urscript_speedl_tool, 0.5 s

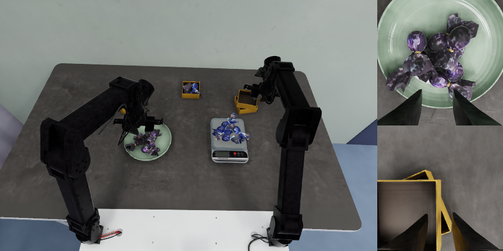R 315 760 651, -4 96 29, 97 11 -24, 25. L -174 717 442, 0 100 0, 100 0 -2, 32. Camera 827, 0 83 55, 100 0 0

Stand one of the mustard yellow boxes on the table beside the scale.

speedl(in_tool([-0.003, 0.001, 0.012, 0.02, 0.00, 0.01]), a=5) # right
rq_move(185) # right
speedl(in_tool([0.000, 0.000, 0.000, 0.00, 0.00, 0.00]), a=5) # left
rq_move(166) # left
